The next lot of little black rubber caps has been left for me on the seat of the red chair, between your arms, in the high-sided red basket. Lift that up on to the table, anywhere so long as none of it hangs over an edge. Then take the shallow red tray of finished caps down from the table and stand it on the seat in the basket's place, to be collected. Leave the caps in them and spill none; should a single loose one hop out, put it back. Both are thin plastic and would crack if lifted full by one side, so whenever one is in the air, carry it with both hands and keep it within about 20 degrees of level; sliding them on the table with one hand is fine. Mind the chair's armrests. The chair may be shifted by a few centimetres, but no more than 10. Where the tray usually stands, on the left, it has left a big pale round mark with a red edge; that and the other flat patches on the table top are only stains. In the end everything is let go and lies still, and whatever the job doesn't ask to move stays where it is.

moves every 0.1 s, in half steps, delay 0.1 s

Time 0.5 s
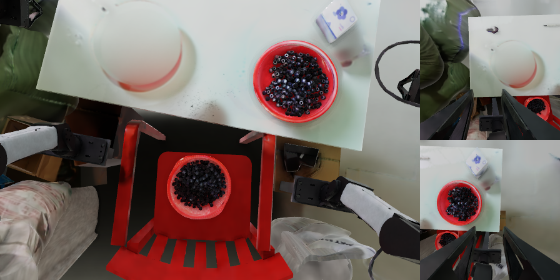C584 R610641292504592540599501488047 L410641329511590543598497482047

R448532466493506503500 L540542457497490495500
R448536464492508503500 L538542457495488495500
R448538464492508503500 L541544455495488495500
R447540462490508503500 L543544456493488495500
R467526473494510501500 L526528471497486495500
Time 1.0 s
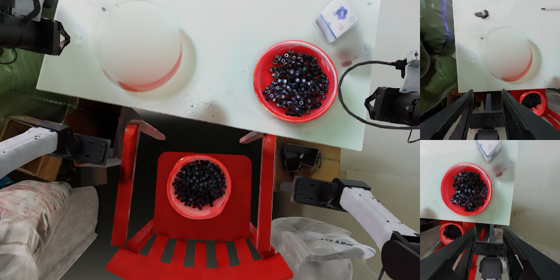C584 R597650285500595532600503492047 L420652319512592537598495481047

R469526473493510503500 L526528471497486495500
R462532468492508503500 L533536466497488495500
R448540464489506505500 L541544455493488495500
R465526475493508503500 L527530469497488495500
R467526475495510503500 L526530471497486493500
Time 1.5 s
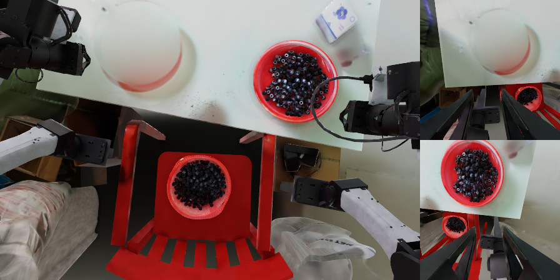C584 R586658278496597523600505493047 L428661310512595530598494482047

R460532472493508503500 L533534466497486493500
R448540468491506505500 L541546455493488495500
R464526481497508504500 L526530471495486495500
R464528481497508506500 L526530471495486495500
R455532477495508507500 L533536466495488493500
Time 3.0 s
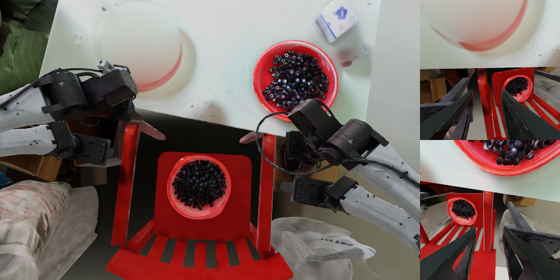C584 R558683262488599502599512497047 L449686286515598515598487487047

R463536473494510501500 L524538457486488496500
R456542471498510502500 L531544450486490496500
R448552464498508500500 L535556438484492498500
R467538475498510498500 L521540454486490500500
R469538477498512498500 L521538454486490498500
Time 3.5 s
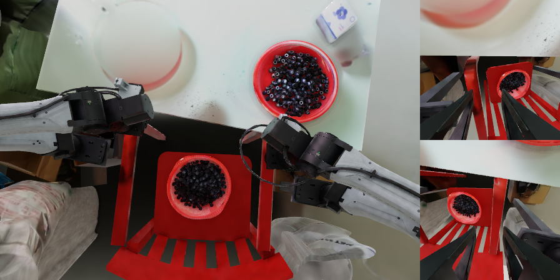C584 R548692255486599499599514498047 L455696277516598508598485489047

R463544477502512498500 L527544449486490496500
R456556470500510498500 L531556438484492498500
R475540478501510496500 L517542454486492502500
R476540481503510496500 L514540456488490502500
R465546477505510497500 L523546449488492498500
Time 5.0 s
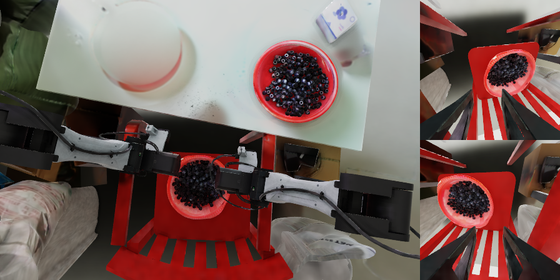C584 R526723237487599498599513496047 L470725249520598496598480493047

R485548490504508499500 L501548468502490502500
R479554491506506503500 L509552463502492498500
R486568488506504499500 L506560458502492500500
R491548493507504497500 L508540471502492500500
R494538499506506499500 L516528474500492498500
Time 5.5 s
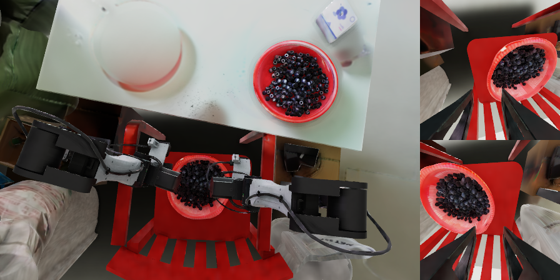C584 R525736232488599498599511495047 L468738242517599497598483493047

R486532502506506503500 L522526473501492494500
R488534502506504503500 L518528472501494496500
R492530501506504501500 L513526478501494496500
R492522503506504501500 L517518482501494496500
R491518505506504501500 L517516482501496496500
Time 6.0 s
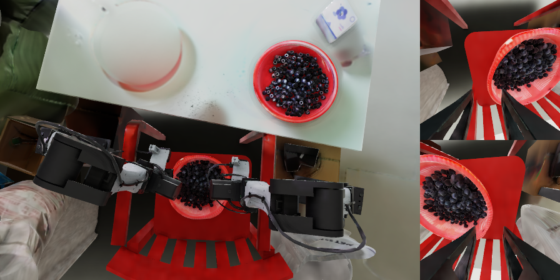C584 R525743231489599498599511494047 L468744238517599497598483494047

R489516507506504503500 L517514482501496496500
R489516507506502503500 L515514482
R489516507506502503500 L514514484501496496500
R491516505506502503500 L514512484499496496500
R491510507506502503500 L516508488499496496500
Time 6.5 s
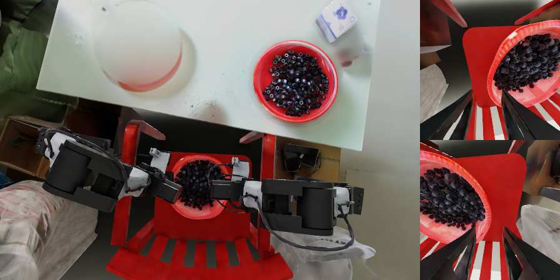C584 R525746231489599498599511494047 L468747236517599497598483494047

R491506507506502501500 L516504490
R493504505506502501500 L516502490
R491502507506502501500 L516500490
R491502507506502503500 L516500490
R491502507506504503500 L511500493
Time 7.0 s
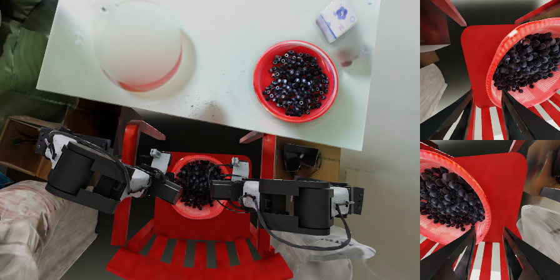C584 R525747231489599498599511494047 L469748235518598497598482495047

R491502505 L507500497
R493500503
R492498503
R490498503
R492498501
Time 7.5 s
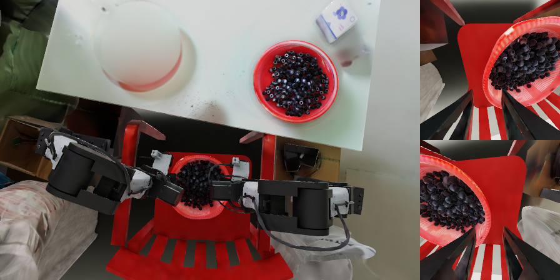C584 R525748232489599501599511492047 L470747235519598497598481496047

R494498499
hold
hold
R493496491 L500500488
R486492482 L499500476
R490494484 L499502480
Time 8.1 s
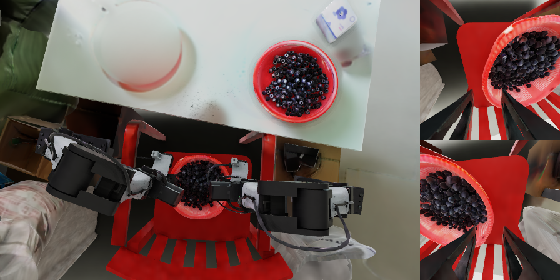C584 R523747231487599501599513493047 L471747233520598497598480496047

R497498492 L497506492
R504504499 L495510503
R506508501 L497512504
R508518501 L497516504
R506524501 L498520502
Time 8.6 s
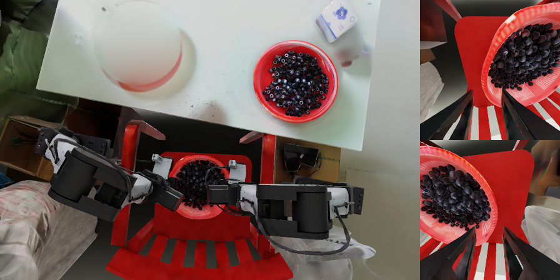C584 R522748230487599501599513492047 L470749231519598497598481496047

R504532501 L500528502
R502532500 L502532500
R504524501 L500524502
R504520501 L500520502
R502518500 L502516500
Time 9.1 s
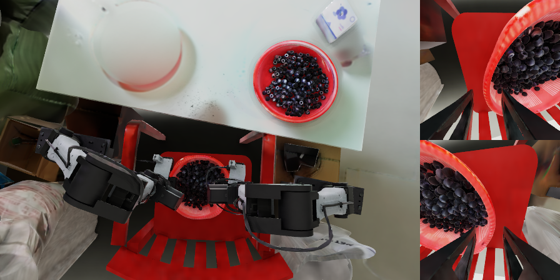C584 R522753230488599501599512492047 L470755232519598497598481496047

R504520501 L502518500
R506518499 L500518502
R504518501 L500518502
R504518501 L500516502
R504514501 L500512502
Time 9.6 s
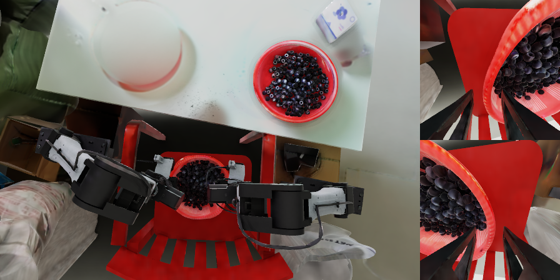C584 R522757230487599501599513492047 L471759231519598497598481496047

R506508501 L502506502
R504504501
hold
hold
R502502500500498498460 L500500502500498500460
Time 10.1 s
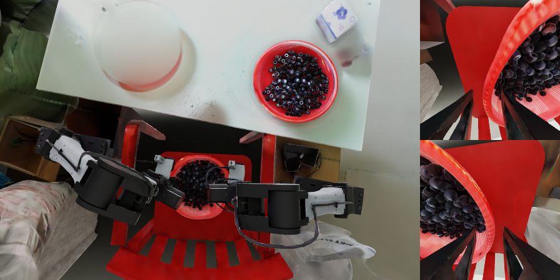C584 R523758230488599501599512492047 L471760231519598497598481496047

R502502500500498498460 L500502502500500500460
R502500500500498500478 L500502502500500500478
R500500500500498500488 L495502503502500502488
R502500500500496500489 L495502503502500502488
R502500500500496500489 L495502503500500502488
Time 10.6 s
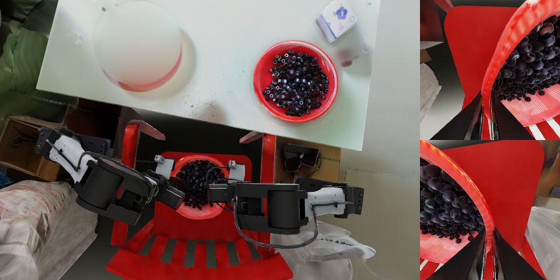C584 R523759230488599501599512491012 L471760231519598497598480496013

L496502501
L495502503
L495502503
L495502503
L496502501
L496502501
L496502501
L496502501
L496502501
L496502501
L496502501
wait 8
R502488498 L498490502
R502478498 L498478502
R498458500 L494460501
R490440501 L492440501
R489416505 L495416505
R491408509 L498404512
R496392514500500502490 L501390520
R502382516498504502490 L506382527499504496490
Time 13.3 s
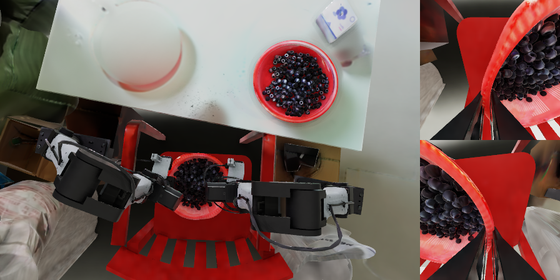C584 R521748232488599501599512493012 L469749232518598498598482496013

R504370515498510502490 L511370536499510496490
R505366511497514504490 L514364542497514493490
R501366504497522504490 L515362549497522493490
R498368500497528504490 L517366553497528493490
R498370498497532504490 L520366555497532493490
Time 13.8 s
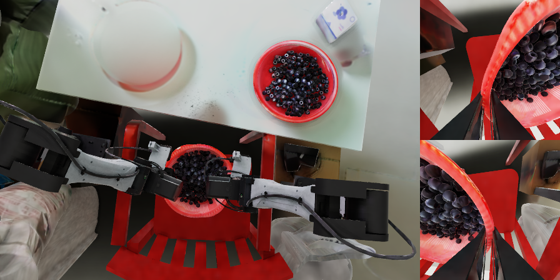C584 R522723236489599502598511485012 L470724240517599497598483489013

R496368497499534504490 L522366556497534493490
R494366499499534504490 L526364558497534493490
R492366501499536506490 L526362560497536492490
R491368505499536506490 L528364562497536490490
R488370510501534506490 L529364565498536488490
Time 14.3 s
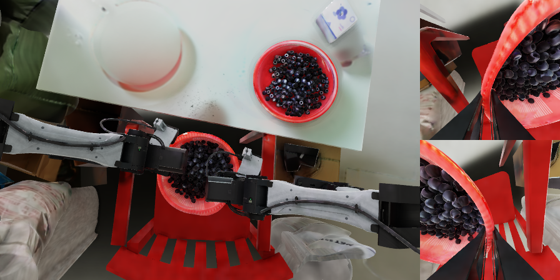C584 R521698237491600504594510466012 L472700251512599492594486470013

R487384522501530506490 L527380566498530486490
R486398530503526508490 L525392568498528484490
R481418546503522508490 L520410574500522484490
R480430556503520508490 L515422581500520484490
R484450542503514507490 L516440559502514484490
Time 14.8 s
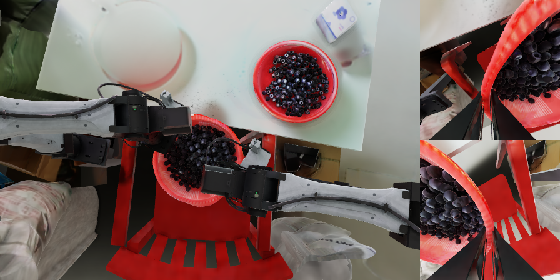C584 R519681243492600505587509451012 L473684265509599487588486456013

R485464550503510507490 L515452565504512484490
R485470561501510504490 L512458572504512484490
R482470570501508504490 L510458584504510484490
R481470576501506504490 L510460588504508484490
R483474578501504506490 L508462588504508486490
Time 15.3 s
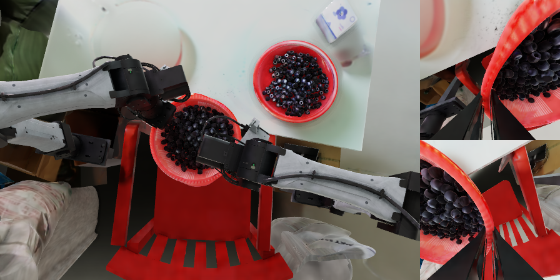C584 R517678255492599506584510447012 L472681280509599486586485452013

R484474585501502506490 L507462590504506486490
R488476559503502505490 L511462564506506485490
R486476559 L509462564506504485490
R487476567503502505490 L508462572506504485490
R484476585 L507464590506504485490
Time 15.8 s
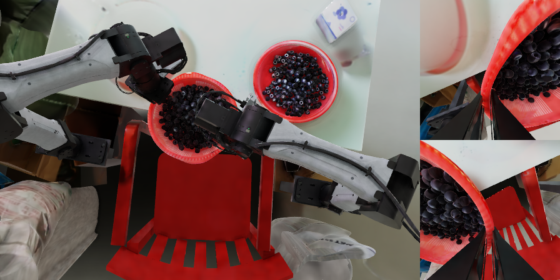C584 R515678270491599505584510446012 L470681294509598484586484451013

R487476563503502505490 L511462568508504485490
R487476561503502505490 L511462566508506485490
R487474567503504505490 L510462574506506487490
R482478582503502505490 L507464590508506487490
R487478563505500505490 L510464570510504485490
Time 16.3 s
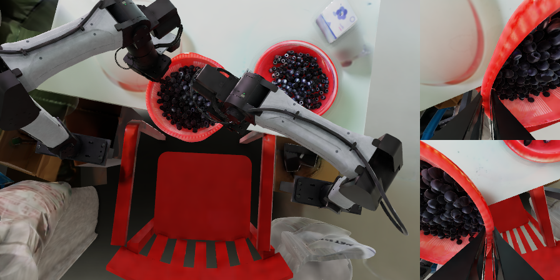C584 R513679287491600504583510446012 L468682311509598483586483451013

R487480563505500505490 L509464566510504485490
R487478567503502505490 L508462574510504487490
R483480578503502505490 L508464588510506487490
R484486583505502505490 L507468592510504487490
R482486584505502505490 L506470590510506487490
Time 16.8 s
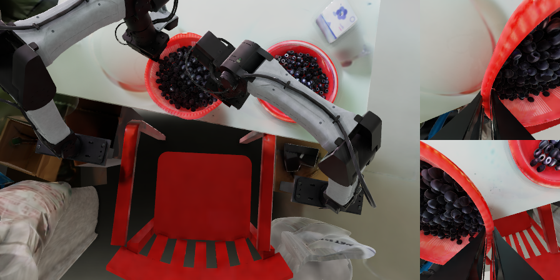C584 R512680300491600504584509446012 L467683324510598482586483452013

R484486572505502505490 L507470580510506487490
R485488565505502505490 L508472570512504488490
R488494545505504505490 L511478552512504488490
R490498531505504505490 L511482540512504488490
R494492517505504505490 L512476528512504488490
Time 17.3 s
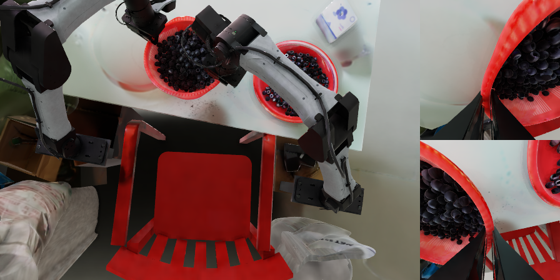C584 R511685313491600503584509447012 L465687336510598481586482453013

R496496514506504503490 L513478522512506490490
R495498509506504503490 L514480516512506490490
R495502505506504503490 L514484514512504490490
R498504502504504503490 L512488512512504490490
R498504498 L511488510510504489490
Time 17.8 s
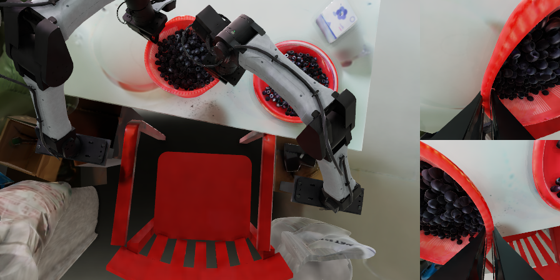C584 R510687315491599505584510447012 L465689338511598482586482452013

R496508497 L511494508509504491490
R497512495 L511500508507504491490
R497518495 L511506508507504491490
R497518495 L511506508507504493490
R495516495498506502490 L509506507507504493490
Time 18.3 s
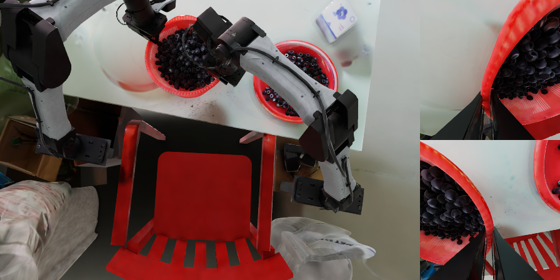C584 R511688315490599506584512448012 L465690338512598483586481452013

R495514495498506502490 L509506507505504495490
R495514495498506502490 L509506507505504495490
R495514495496506501490 L511506510505504495490
R495514495496506501490 L511506510505504495490
R495514495498506502490 L511506510505504495490
R495514495498506502490 L511506510505504495490
R495514495496506501490 L511506510505504495490
R496506497498504502490 L505502505505502497490
R498500500498502502490 L500500500502502498490
R498500500498502502538 L500500500502502498538
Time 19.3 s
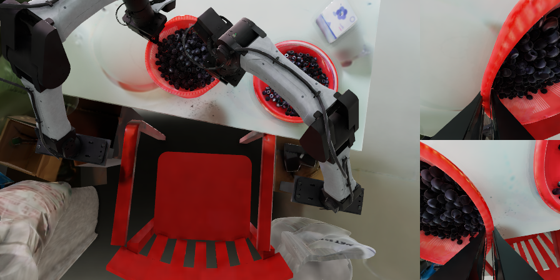C584 R511688315490599507584512448012 L465690338513598484585481452013

R496500499500502502538 L500500502502502498538
R496500499500504502525 L500500502502500498524
R496500497498508502500
R501500496496512499500 L500496500
R500500498496512501500 L500494500
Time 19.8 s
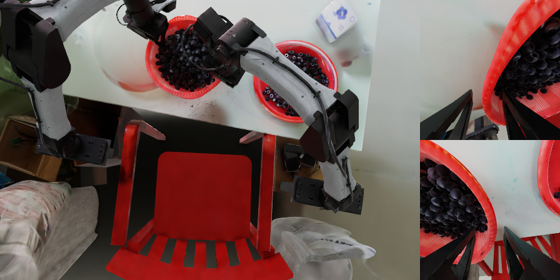C584 R510688315490599507587513452049 L465690338513598484585481451049

R498500498496512501500 L500492500
R501490496498510502500 L497476504
R500480498498508502500 L497462504
R500464498 L497440508
R498450502 L500420514507502495500
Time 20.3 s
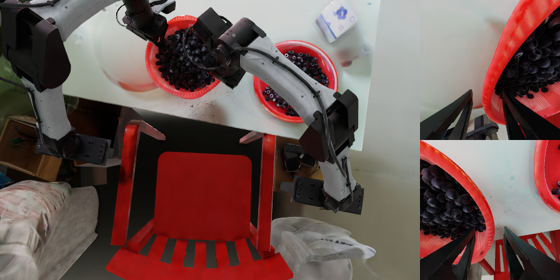C584 R511687314491599506585511448049 L464690337512598482585481451049

R498452502 L512416512511506493500
R500456502 L520422501513510492500
R510468503 L533434482513520492500
R518474505502500502500 L543436468515530492500
R533476509502496502500 L554436461521540491500
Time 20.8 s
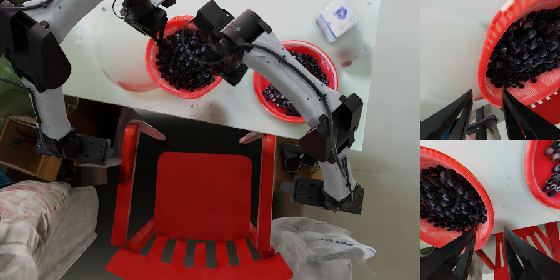C584 R511680314490599506584511448049 L467681335511598482581480445049

R551474511502492502500 L554438463524546489500
R567474510502484502500 L549444465526548488500
R574468508504478503500 L547450466526550488500
R575464511507472507489 L547456466524550489489
R577466511509466507489 L544464460521552493489
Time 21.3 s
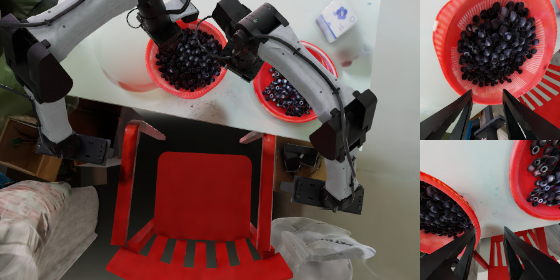C584 R522681316492600503587508451046 L476676327512599488562483423047

R579472509507464507495 L546472462521552493495
R578476509507462505500 L546470462523552491500
R576478509505460505500 L546470462521552491500
R574480506505460505500 L544472460521552491500
R574480508507460507500 L546474462521552491500
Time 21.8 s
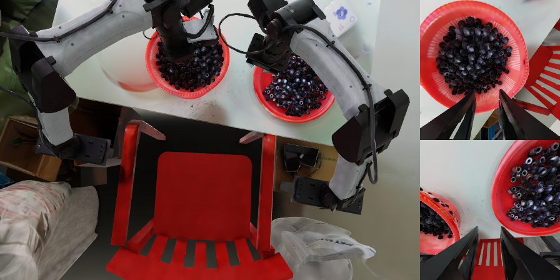C584 R538681319490599501594510467039 L485676319512599493532489406039

R574480506507460507500 L546474462521552491500
R572480508507460507500 L545476464521552491500
R572480508507460505500 L547478464521552491500
R572482506507460505500 L549482467521552491500
R572482504507460505500 L553486467521552491500
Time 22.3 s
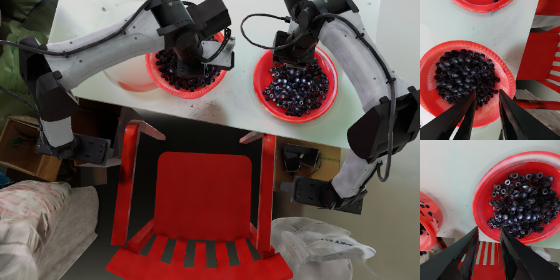C584 R556682323488599498599511488039 L495676311516599498495499400039

R570482502507462507500 L555490469519552493500
R570482502507462505500 L557496472519552495500
R570482502507460505500 L564502477519552493500
R570482502505460505500 L568502479521552493500
R570484502505460505500 L567504481521552493500
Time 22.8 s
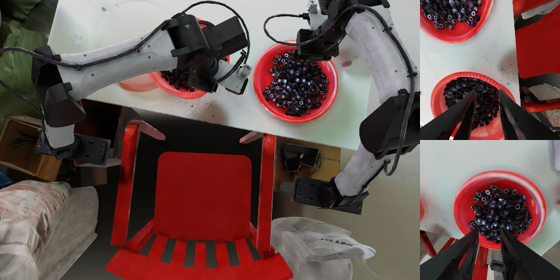C584 R571683326487599497599513506039 L505678306520598502463509407039

R570486504505460505500 L569504485519554493500
R565490509507462505500 L568508489519554493500
R561492513507464505500 L570510494520554491500
R557502514505464505500 L569514496520554491500
R553512512503466505500 L567516495519554493500
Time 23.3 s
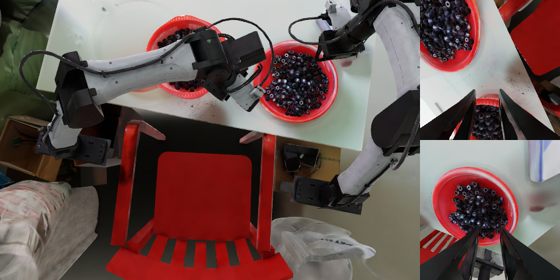C584 R585683327486599496596514523039 L516682305525597504438519423039

R553526510503468505500 L567520499519554493500
R551530509503470505500 L567522499517552492500
R535522507503478505500 L549512499513540494500
R526522504501482504500 L543510498509530493500
R518518501502486502500 L543506498507524493500
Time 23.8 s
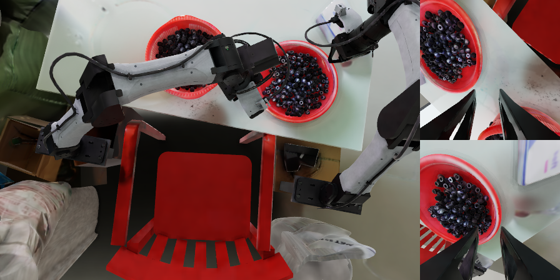C584 R596688328486599494591515538039 L526690308527596505419526447039

R516518500502490502500 L545508496505520493500
R517520496500494502500 L539510495503518494500
R513520492497494504500 L533506493501514494500
R511522491495496503500 L529502492501512494500
R509520491 L527500492501508494500
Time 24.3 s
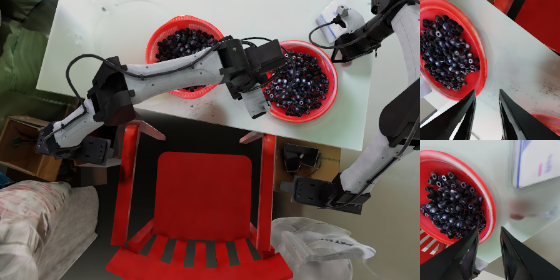C584 R598689329486599496590515541039 L531693309529596505415528455039

R509520493 L527500492499506494500
R509518491 L527504492499506494500
R509518491 L527504492499506494500
R505516491 L523498491499504494500
R503514492 L520494491499504496500
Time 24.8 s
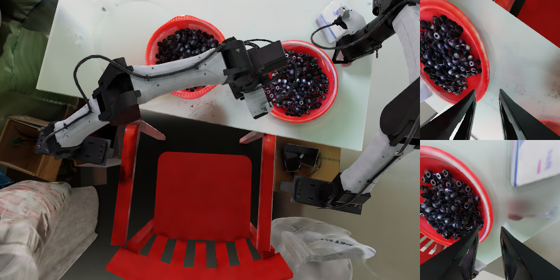C584 R600691329485599495590515541039 L533696310529596505414528457039

R501514492 L520488491499504494500
R501512492 L516490490499504496500
R501512490 L512492490
R501512490 L514492490
R501508492 L508494489
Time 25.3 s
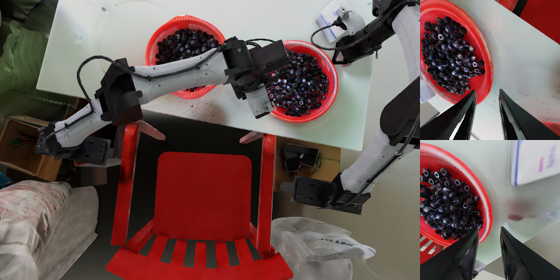C584 R600692329485599495590516541039 L535695310531595505415530458039

L505498493
L501500496
hold
hold
hold
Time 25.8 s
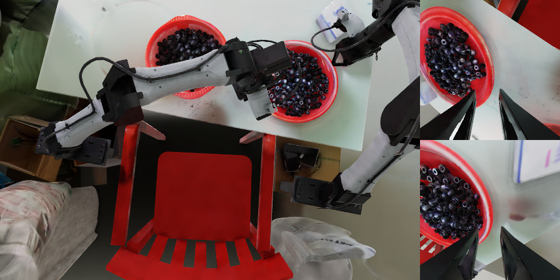C584 R600693328484599494589517542039 L536695308531595504414530458039

hold
R498508500 L500506500500504500500
R494518499 L500514498500510500500
R494524497 L500522498500510500500
R494526497 L500532500500506500500
R494526497 L496544499
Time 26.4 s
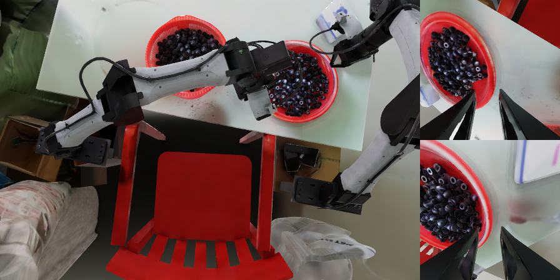C584 R600696328484599495589517542039 L537695308533594503413532462039

R492526497 L496546499
R492520497 L496536499
R492518497 L496536499
R492518499 L496536499
R492518499 L496538497
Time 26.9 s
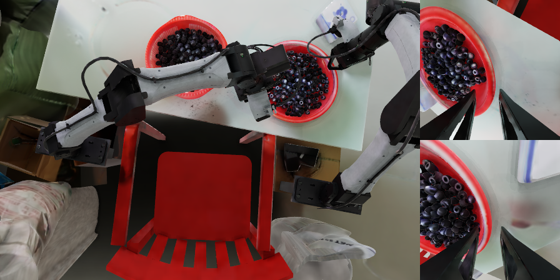C584 R600700328484599495589516542039 L538699309533594503413532462039

R492520497 L496538497
R492518497 L496538497
R492516497 L496534497
R492512499 L496526497
R492508499 L494520497
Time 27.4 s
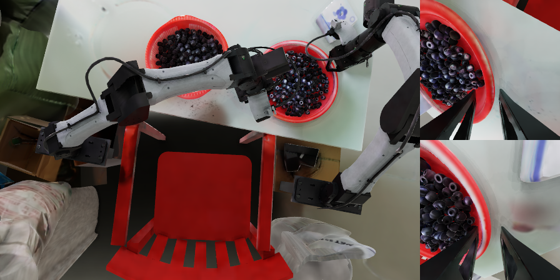C584 R600703328484599495589517542039 L538703309533594503413531462039

R492506499 L494518497
R492504499 L494516497
R492504499 L492518497
R492504499 L494514497
R492502499 L496506497
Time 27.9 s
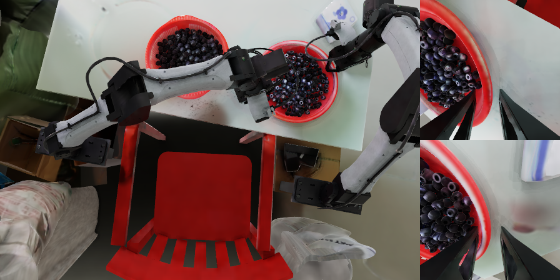C584 R600703328484599495589517542039 L538705309532595502413530462039

R494502499
hold
hold
L502496500
hold
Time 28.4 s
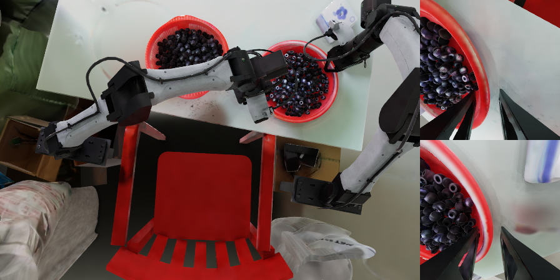C584 R599703327484599494589517541039 L538706308531595502412530462039

hold
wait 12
R500500500500498500462 L502496500500500500462
R500500500500498500462 L502496500500500500462
R506500503501498496483 L498500500500500500484
R506500503501500496483 L500500502500500500484
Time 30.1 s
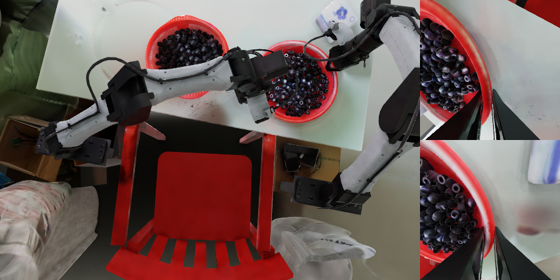C584 R598703327483598494589518541018 L538705308532595503412531463017

R506500503501500496483 L496500499500500502484
R506488503 L498488502
R506476503 L500476502
R503460494 L497460493
R503446492505500495490 L498450488
R495434479507500495490 L492442473503496494490
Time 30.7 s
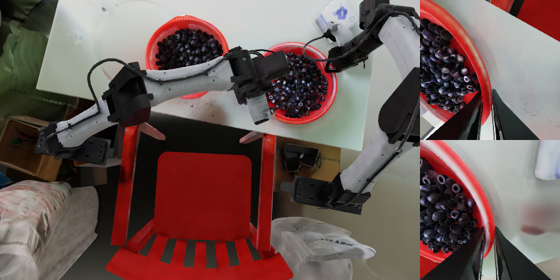C584 R597703325481598491589521541018 L537704306529596501411528463017

R487422462509500495490 L482432457503496494490
R475416446511498495490 L470426439503494494490
R472418441513498496490 L467430433505492495490
R475430448513498496490 L468442441505492495490
R471440447513498496490 L466452439503492494490
